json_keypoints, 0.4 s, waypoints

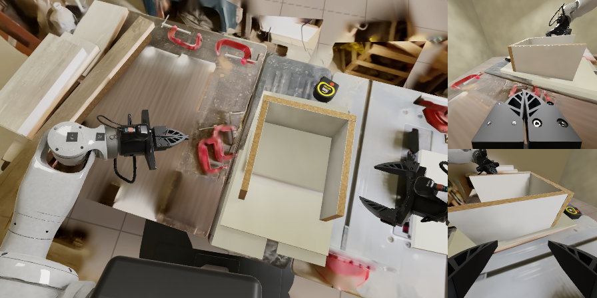R 314 -360 108, 35 75 -57, 91 -42 0, 89. L 364 117 110, 36 -85 -38, -93 -34 -11, 0. Camera 107 -28 801, 33 5 -94, 15 -99 0
{"right": {"points": [272.9, -450.4, 176.1, 264.6, -337.7, 108.0, 364.1, -383.2, 108.5]}, "left": {"points": [321.2, 219.3, 155.3, 355.0, 113.6, 108.5, 373.7, 120.5, 110.7]}}

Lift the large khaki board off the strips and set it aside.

{"right": {"points": [281.1, -449.9, 167.9, 267.1, -337.7, 100.0, 368.8, -378.1, 100.5]}, "left": {"points": [329.9, 200.6, 145.1, 363.1, 94.7, 98.5, 381.8, 101.4, 100.7]}}
